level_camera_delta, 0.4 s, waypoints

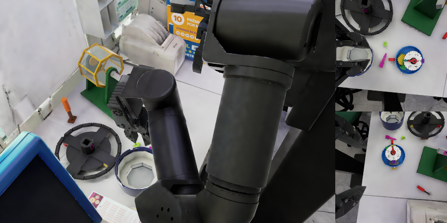R 113 624 710, -9 98 -16, 37 18 91, 96. L -77 702 476, 6 98 18, 95 0 -30, 30. Camera 847, 0 77 64, 100 0 0

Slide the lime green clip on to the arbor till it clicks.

R478511483496519497499 L482495462499499501501
